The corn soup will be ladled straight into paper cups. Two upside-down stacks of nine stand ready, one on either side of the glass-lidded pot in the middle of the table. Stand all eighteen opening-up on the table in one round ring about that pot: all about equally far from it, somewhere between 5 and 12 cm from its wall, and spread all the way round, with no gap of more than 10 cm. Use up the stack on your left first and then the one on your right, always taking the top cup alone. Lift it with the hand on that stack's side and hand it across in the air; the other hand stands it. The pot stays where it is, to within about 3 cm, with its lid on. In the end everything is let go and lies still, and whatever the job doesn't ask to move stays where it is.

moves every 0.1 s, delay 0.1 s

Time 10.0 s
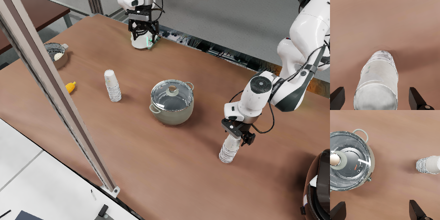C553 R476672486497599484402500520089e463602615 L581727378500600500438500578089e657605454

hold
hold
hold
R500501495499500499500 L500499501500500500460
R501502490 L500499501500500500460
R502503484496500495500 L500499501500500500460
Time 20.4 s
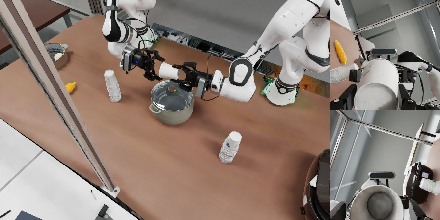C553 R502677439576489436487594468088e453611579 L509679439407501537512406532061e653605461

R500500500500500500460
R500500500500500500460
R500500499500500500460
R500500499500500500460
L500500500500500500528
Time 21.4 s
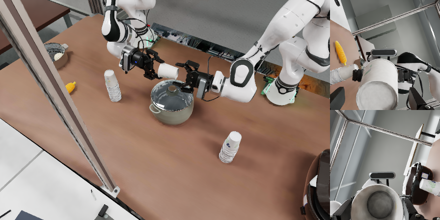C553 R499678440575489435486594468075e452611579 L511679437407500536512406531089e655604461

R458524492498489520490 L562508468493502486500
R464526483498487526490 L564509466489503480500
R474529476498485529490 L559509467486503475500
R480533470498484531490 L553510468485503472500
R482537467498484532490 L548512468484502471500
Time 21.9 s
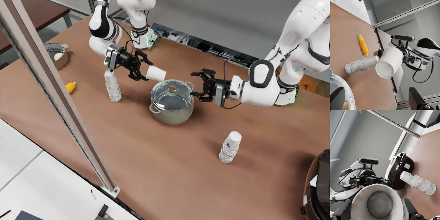C553 R485685440585514449461582459075e449613576 L534684422413531538487411543089e665602466

R481540465498485532490 L545514466484502471500
R480542465498485532490 L542515463484502471500
R480543465498485533490 L540515460484503471500
R481543466498485533490 L538516457484503471500
R482543466498486533490 L537516456483503472500
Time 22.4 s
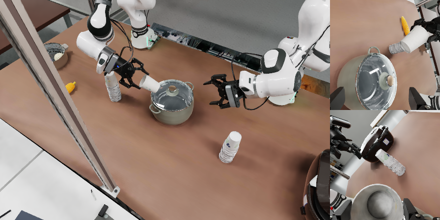C553 R478695434582543463443563447075e449617568 L550690411431564533461428558089e671601470

R483543466497486533490 L535517456483503472500
R482544467497486534490 L534518456483503472500
R482544468497486534490 L533520456484503471500
R482544469497486534490 L532522456485503471500
R483545470497486534490 L531525455486504471500
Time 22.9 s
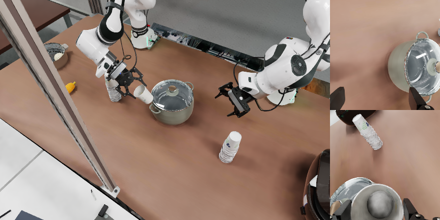C553 R473707428565572474435536433075e452624560 L566696398461590518442460571089e670601469

R483545471497486534490 L530527455486504471500
R485544473497487532490 L527529455487504473500
R486543475497488530490 L525531457488504475500
R487543477497490525490 L520533462491503481500
R487543479497492522490 L517534466494503486500
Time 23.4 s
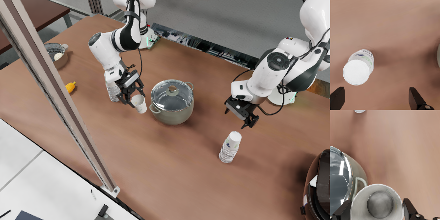C553 R470719424540590480439510422075e458629554 L579706385492600503436493577089e665602464

R488539482498494516490 L511530473496502491500
R489535484498496512490 L505525478497502494500
R490525486499497508490 L499516483497502496500
R491516487499498506490 L497509486497502498500
R492510488499498505490 L495504487497502498500
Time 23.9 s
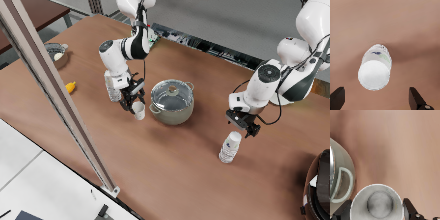C553 R469729422531593481441503420075e461633552 L583715381499600503437497577089e662603459

R493507488498498505490 L496502488497501498500
R494508488498498505490 L496502488497501498500
R494508489499498505490 L496502488497502498500
R495508490499498504490 L495502490498502499500
R497507491499499503490 L495503493
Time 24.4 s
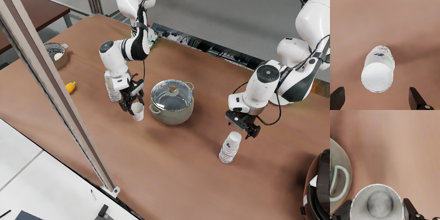C553 R467729421528594480441501419075e461634551 L583715379500600500437500578089e661603459

R498505494 L496503496
R499502497 L498502499
hold
R500497501 L500498501
R500497502 L501498502
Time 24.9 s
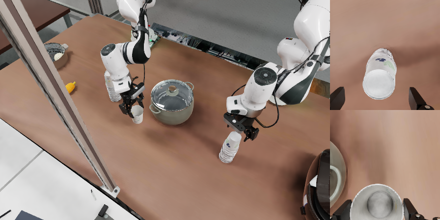C553 R467731418527594480442499419075e462636549 L581716378501600500438500578089e660604457

R500498503 L501498502
R500499503 L501498502
R501499504 L502498502
R501499504 L502498502
R501499504 L502498501
R501499504 L502498501
R501499504 L502498501
R501499504 L502499501
R501499504 L502499501
R501499504 L502499502
R501499503 L502500502
R501500502 L502500502
L502501502
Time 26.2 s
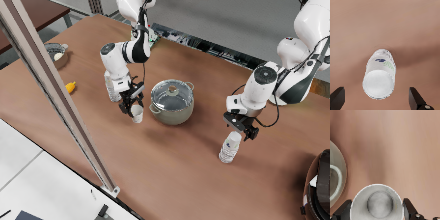C553 R467731419527594480442499419075e462636549 L581715377500600500438500578089e660604457

L502501502
L502501502
L502501502
R500508499 L501502501
R500516499 L501504501
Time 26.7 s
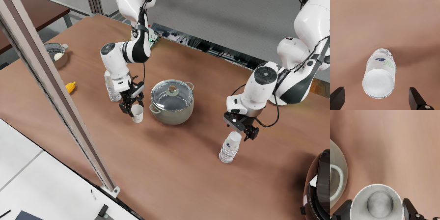C553 R467731420527594480442500419075e462636549 L582716378501600500438500578089e660604457

R499530498 L500508500
R499542497 L499512499
R498548495 L498516498
R498550493 L496518496
R497543492 L495520495
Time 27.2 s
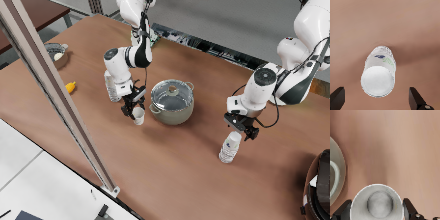C553 R467743422525595481441499419075e462638548 L583718379501600501438500578089e660604457

R497535491 L494521495
R498525491 L494522494
R499519490498499497490 L493522493
R500515490498499497490 L493521493
R500515490498499497490 L493519492
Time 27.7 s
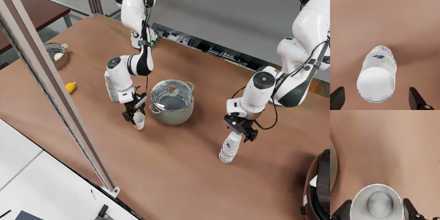C553 R467752422525595481442499419075e462642546 L583723380501600501438500578089e659604456

R499516490498499497490 L493517492
R499517490498500497490 L493515492
R499514490498500497490 L493512493
R499510489498500497490 L493510493
R500507490498499497490 L493508493
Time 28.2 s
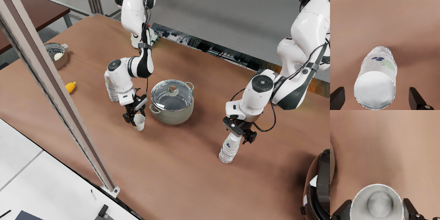C553 R467755422525595481442499419075e462643545 L583726380501600501438500578089e658605455

R500506490498499497490 L494508493
R500506490498500497490 L494508492
R500506490499500497490 L495507493
R499506490 L495506495
R499506491 L496502496
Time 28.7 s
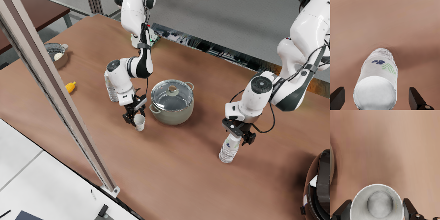C553 R467755421526594480442499419075e462644544 L582728379500600500438500579089e658605454

R500506493 L497499497
R500506496 L497497497
R500506499 L498497499
R500506500 L500498500
R500506501 L501499502
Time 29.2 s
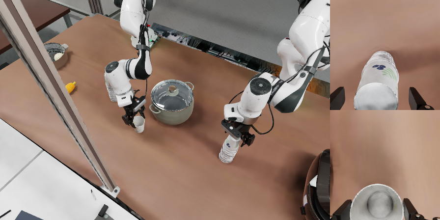C553 R467755419527594480442499419075e461645543 L581728377500600500438500578089e657606453

R500506502 L502500502
R500506502 L502500502
R500506502 L501500502
R500506502
R500506502
R500506502
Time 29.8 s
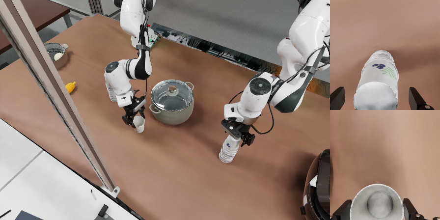C553 R467755419527594480442499419075e461646543 L582728378501600500438500578089e657606453

R500506502
R500506502501500500515 L500499500500500500460
R500506502501500500515 L500499500500500500460
R500505502501500500515 L500499500500500500460
R500504502500500501509 L500499500500500500460
R501492500 L500500500500500500460
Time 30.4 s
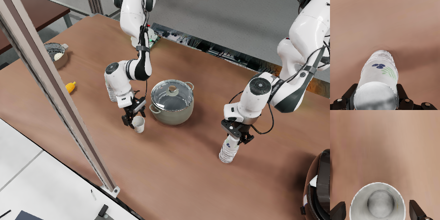C553 R466759420527594481442500419089e461646543 L581728378501600500438500578056e657606453

R501480499 L500500500500500500460
R502461500500500499500 L500491500500500500460
R502446503501501498500 L500482500
R502435509503504491500 L500459500
R502429515505508485500 L501439501
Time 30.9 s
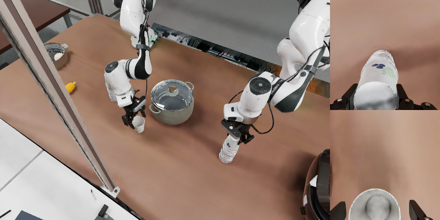C553 R468750417529593479442500419089e459645544 L581725377501600501438500578056e658605454

R502433520507511479500 L494424509500500503490
R504440522507512475500 L486418518501500505490
R507447524508513474500 L471432532506499513490
R509453525508513474500 L458450543512499520490
R513455528509513474500 L453468546516500526490
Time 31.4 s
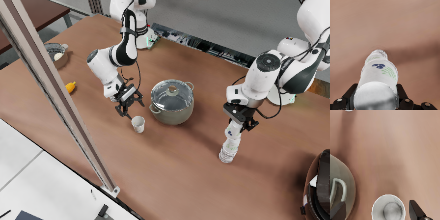C553 R468729419553582478435522427089e452637548 L574699382494600504437493577056e662603460

R515456531509513474500 L455478543518502528490
R516455534509512474500 L457483540518502530490
R516455537509512474500 L459484538517501531490
R516455539510512475500 L460484538516500531490
R517456540510512475500 L460484537515499531490
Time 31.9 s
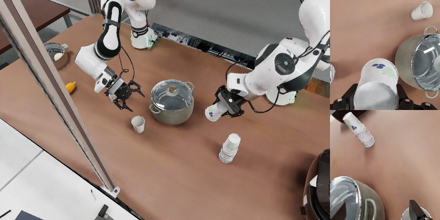C553 R472715422574561472437549439089e446632553 L556692398461588528447454571056e663602462

R518456541510512475500 L460484537514499531490
R519457542510512474500 L460484537514498531490
R520459543510512474500 L460485535514498531490
R520460544510511474500 L460487533514497530490
R521461545510511474500 L460489531515497530490
